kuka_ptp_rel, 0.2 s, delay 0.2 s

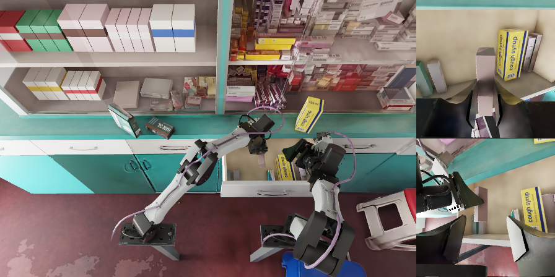R joints -26 61 27 1 -35 14, 301 -299 327, 87 22 -45, -4 -86 -51, 69. L joints -49 150 130 -42 -2 -53, 371 -197 208, 33 -34 -88, 0 -93 36, 24. Camera -165 26 1185, 53 2 -85, 2 -100 -1

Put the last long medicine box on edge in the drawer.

R: PTP_REL {A1 1.72, A2 3.29, A3 -2.03, A4 9.53, A5 5.37, A6 -0.70}
R: GRIP(69.4)
L: PTP_REL {A1 -0.79, A2 1.44, A3 -0.91, A4 -0.55, A5 -2.60, A6 -0.29}
L: GRIP(17.3)
